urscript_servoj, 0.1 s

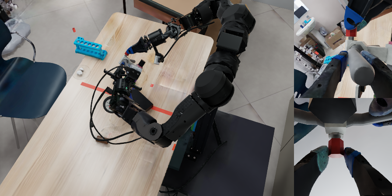R joints 47 52 -70 106 -74 20 -2, 376 -36 286, 74 58 -34, -27 72 64, 19. L joints -47 -44 66 75 -10 -23 -38, 362 31 283, 33 -94 -8, -78 -22 -59, 15. Camera -20 739 1240, 21 -52 -83, -93 -38 0
servoj([0.8241, 0.9041, -1.2144, 1.8565, -1.2901, 0.3432, -0.0283]) # right
rq_move(204) # right
servoj([-0.8249, -0.7692, 1.1451, 1.3003, -0.1742, -0.4070, -0.6680]) # left
rq_move(215) # left

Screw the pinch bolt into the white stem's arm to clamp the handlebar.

servoj([0.8224, 0.8791, -1.2199, 1.8318, -1.2970, 0.3376, -0.0331]) # right
rq_move(255) # right
servoj([-0.8239, -0.7722, 1.1461, 1.3035, -0.1754, -0.4042, -0.6660]) # left
rq_move(255) # left
